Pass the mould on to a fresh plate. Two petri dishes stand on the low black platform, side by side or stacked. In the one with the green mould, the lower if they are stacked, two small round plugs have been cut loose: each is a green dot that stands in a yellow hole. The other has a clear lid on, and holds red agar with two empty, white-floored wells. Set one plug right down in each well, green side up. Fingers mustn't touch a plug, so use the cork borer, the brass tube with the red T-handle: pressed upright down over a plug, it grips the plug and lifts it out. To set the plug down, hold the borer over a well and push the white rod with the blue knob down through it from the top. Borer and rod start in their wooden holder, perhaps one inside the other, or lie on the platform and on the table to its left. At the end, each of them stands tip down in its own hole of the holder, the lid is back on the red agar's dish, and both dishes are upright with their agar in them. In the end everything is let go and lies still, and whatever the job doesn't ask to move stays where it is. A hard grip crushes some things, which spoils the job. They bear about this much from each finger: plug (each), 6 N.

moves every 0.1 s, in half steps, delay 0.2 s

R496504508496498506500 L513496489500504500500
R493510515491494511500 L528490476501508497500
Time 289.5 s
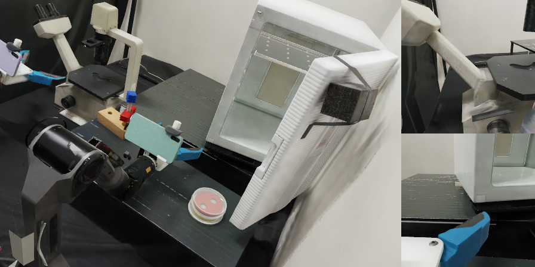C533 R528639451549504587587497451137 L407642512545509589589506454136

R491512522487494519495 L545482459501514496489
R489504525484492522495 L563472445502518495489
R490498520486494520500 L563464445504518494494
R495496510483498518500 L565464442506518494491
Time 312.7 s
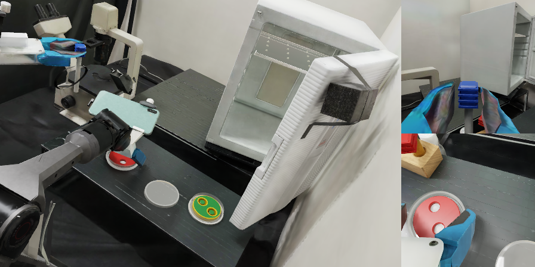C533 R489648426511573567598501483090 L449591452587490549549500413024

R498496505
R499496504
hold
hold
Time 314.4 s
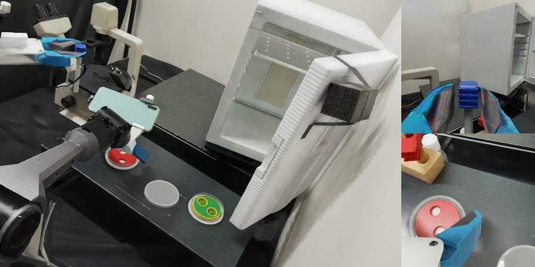C533 R489645427512572569598501483112 L449591452587490549549500413024

R488458515504494501495
R479468532513490500492
R473476545516488499492
R471480550520486497492
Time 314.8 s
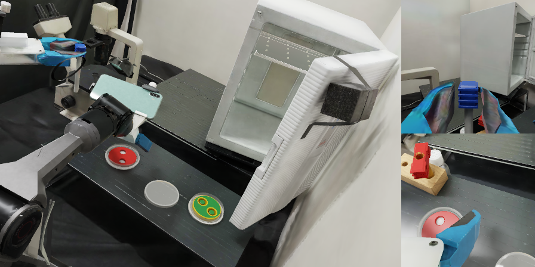C533 R489637429512569571599500484106 L449591452587490549549500413024

R479490537515490499492
R482496529511492501492
R484498527509494501492
R484498527510494499492
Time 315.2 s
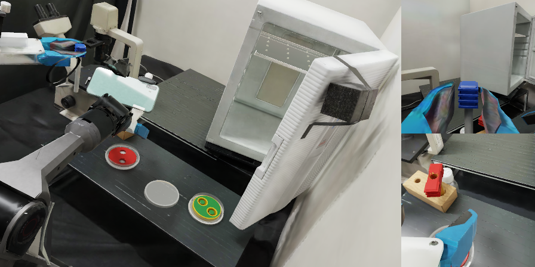C533 R486632436508561579599500489095 L449591452587490549549500413024

R487498523508494499492
R487500519508494499492
R489500517506494500492
R489502517506496500492
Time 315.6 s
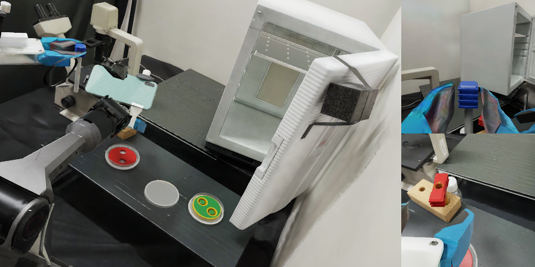C533 R484631441506556582600500492083 L449591452587490549549500413024

R491502516504496501492
R492502513504496501492
R492506509503498501492
R495508504501498502492
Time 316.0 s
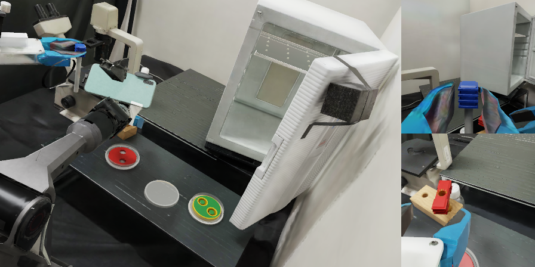C533 R483629443505553585600500494071 L449591452587490549549500413024

R496510501498500501492
R496510499498498501492
R497510499498500501494
R499508498
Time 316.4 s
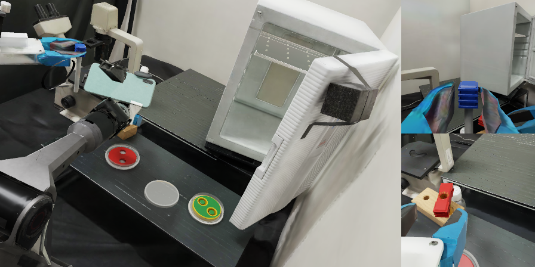C533 R482629444504552585600500495060 L449591452587490549549500413024

R497508499
R500506500
hold
hold
